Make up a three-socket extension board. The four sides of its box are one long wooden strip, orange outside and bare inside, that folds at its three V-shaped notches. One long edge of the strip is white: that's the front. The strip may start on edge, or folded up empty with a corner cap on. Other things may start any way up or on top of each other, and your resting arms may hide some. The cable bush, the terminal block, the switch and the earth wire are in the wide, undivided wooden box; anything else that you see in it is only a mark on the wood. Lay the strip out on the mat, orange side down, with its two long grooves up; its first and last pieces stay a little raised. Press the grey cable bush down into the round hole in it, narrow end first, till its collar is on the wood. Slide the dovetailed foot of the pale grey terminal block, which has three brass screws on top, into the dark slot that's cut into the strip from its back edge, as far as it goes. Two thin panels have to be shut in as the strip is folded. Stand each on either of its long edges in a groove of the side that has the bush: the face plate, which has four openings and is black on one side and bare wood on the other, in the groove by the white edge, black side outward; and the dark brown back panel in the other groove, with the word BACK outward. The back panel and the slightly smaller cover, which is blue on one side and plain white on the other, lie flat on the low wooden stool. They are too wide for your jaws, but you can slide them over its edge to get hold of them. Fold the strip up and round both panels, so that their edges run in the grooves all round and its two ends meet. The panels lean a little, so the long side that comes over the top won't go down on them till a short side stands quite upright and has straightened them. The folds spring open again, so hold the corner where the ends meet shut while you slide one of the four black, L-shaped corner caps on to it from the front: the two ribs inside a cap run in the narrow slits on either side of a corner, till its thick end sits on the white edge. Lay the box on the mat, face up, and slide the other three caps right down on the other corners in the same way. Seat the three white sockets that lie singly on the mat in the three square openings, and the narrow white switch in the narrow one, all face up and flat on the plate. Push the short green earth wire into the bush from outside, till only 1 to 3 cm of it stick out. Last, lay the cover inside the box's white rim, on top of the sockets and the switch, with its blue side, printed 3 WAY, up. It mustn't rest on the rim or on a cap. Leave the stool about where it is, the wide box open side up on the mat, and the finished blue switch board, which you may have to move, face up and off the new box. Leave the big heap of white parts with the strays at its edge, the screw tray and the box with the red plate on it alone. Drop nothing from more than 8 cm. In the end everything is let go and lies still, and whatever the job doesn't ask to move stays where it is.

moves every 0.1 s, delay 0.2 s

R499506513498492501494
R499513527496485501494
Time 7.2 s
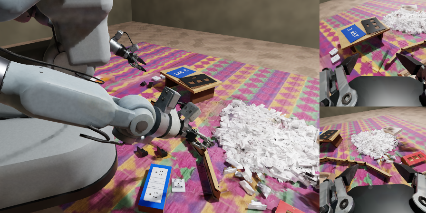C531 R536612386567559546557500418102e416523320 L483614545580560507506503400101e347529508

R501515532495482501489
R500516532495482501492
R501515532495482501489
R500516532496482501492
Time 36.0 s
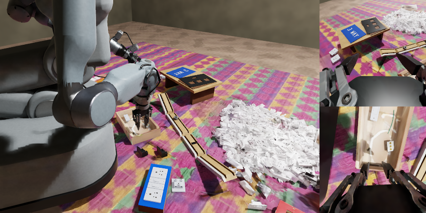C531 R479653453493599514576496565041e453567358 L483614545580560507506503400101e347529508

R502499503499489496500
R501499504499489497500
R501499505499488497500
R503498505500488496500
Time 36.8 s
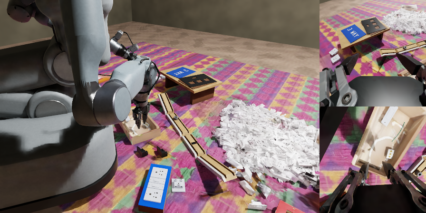C531 R480652457497599511550492586042e464567360 L483614545580560507506503400101e347529508

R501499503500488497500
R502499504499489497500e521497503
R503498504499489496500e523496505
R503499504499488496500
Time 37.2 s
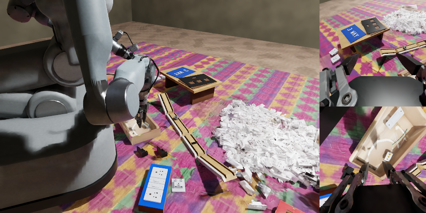C531 R480651458500599510536490593042e469567361 L483614545580560507506503400101e347529508

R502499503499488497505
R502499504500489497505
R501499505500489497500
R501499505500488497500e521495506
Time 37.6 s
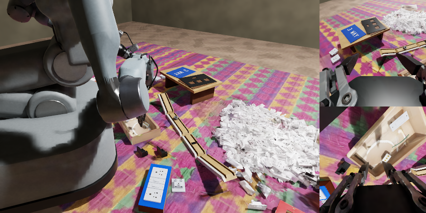C531 R480651460503600509517490598045e477565363 L483614545580560507506503400101e347529508

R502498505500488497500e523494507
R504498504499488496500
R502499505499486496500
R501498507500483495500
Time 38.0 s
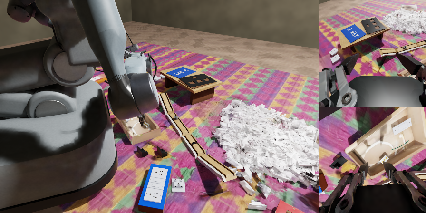C531 R480650462506599509500491600046e483564366 L483614545580560507506503400101e347529508

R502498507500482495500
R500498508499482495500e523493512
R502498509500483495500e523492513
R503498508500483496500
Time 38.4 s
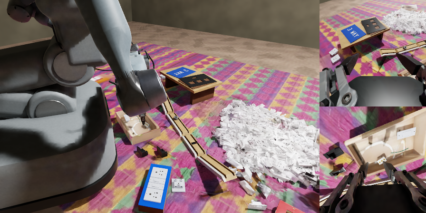C531 R480650464509599510478492597046e488563368 L483614545580560507506503400101e347529508

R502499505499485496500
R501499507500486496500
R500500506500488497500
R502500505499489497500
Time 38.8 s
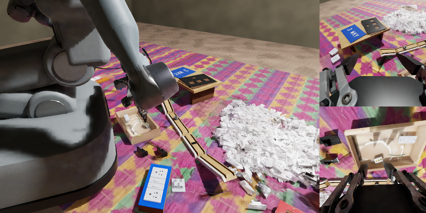C531 R481649467513598512453495588046e495560373 L483614545580560507506503400101e347529508

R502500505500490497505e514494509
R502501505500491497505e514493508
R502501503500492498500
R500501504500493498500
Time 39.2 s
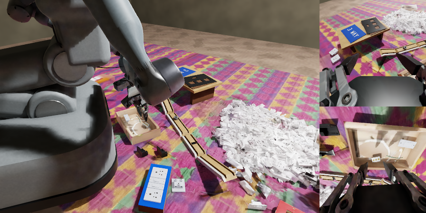C531 R481650469515598513441499581050e498559375 L483614545580560507506503400101e347529508

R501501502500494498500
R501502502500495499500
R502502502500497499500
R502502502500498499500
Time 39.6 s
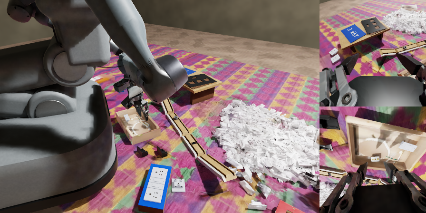C531 R481650470516598514434500576050e500558377 L483614545580560507506503400101e347529508

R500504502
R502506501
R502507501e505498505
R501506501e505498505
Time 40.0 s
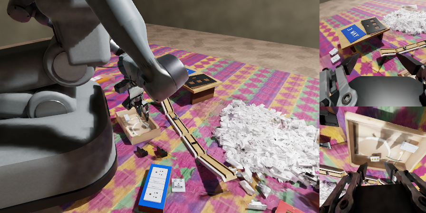C531 R481651470517598515433500574050e501558378 L483614545580560507506503400101e347529508

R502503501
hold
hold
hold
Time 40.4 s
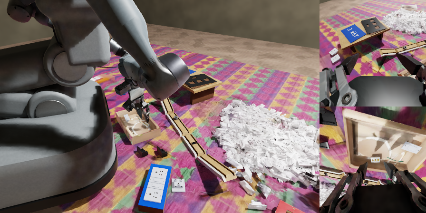C531 R482653470517598515433501574050e502557379 L483614545580560507506503400101e347529508

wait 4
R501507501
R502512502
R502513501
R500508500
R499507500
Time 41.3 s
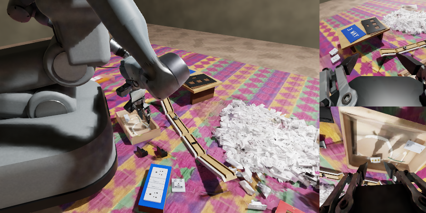C531 R483656471517597515433500574050e502557380 L483614545580560507506503400101e347529508

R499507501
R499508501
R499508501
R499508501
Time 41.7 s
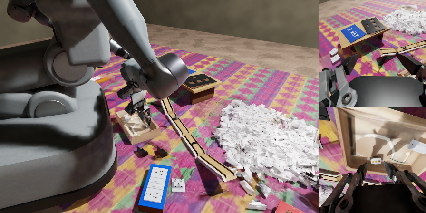C531 R483659472517597515433500574050e501558381 L483614545580560507506503400101e347529508

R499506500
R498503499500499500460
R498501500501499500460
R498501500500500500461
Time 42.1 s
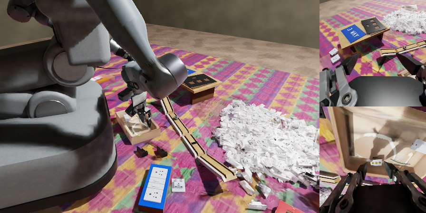C531 R484661472517597515432500574040e501558381 L483614545580560507506503400101e347529508

R498501499500500500468
R498501499500500500468
R498500499500500501468
hold
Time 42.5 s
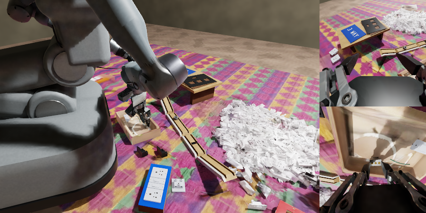C531 R484661472517597515432500573033e501558381 L483614545580560507506503400101e347529508

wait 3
R500485500
R500470500
R507465503501502499490
R511469503501504499490
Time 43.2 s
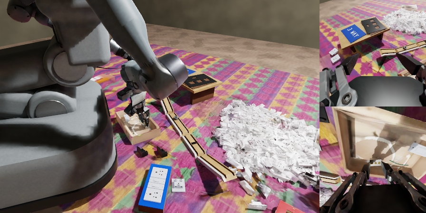C531 R482657470515598514432500574033e502557379 L483614545580560507506503400101e347529508

R519479497501506499490
R526486494501506499490
R534492489500507499490
R537494489500508499490
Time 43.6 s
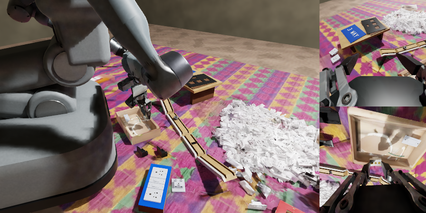C531 R488648469516598514438500578033e504555376 L483614545580560507506503400101e347529508

R537495489500509499490
R537496489501508499490
R538497489501508499490
R536498488500508499490
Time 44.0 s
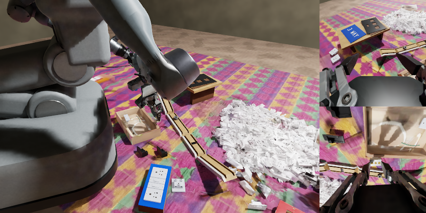C531 R501647463518598512447500585033e507552370 L483614545580560507506503400101e347529508

R535498490500507499490
R537498489500508499490e511488492
R531497491500506499490e510489495
R531497491500506498490
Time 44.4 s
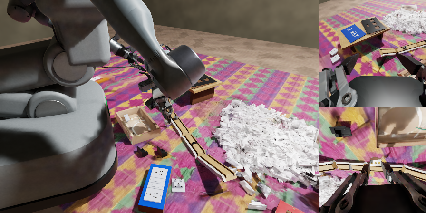C531 R513647458518598509456500590033e509548365 L483614545580560507506503400101e347529508

R532498489500507499490
R530498491500506499490
R532498491500506499490
R533499490500507500490
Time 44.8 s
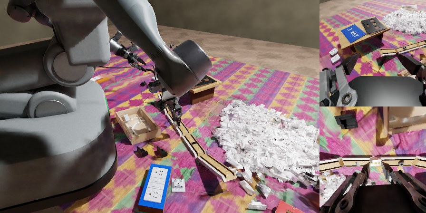C531 R525647453520598507464501593033e512545362 L483614545580560507506503400101e347529508

R541498486500509499490
R540500486500509499490
R539502486500509499490
R531502490500507499490
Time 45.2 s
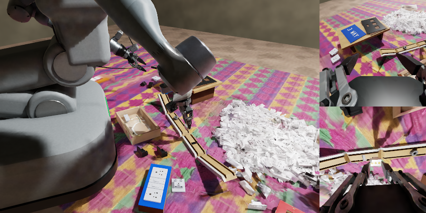C531 R537648448520598505474500597033e513543360 L483614545580560507506503400101e347529508

R526504492499506499490
R523508493500506499490
R519513495500505499490
R513515496500504499490
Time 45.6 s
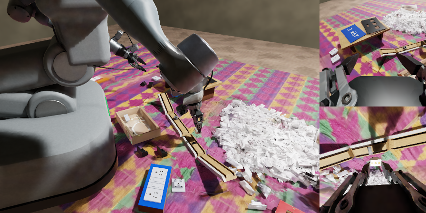C531 R545650444520598503483501598033e513542360 L483614545580560507506503400101e347529508

R507515499500503499490
R506512498500503500490
R504509500
R503507500
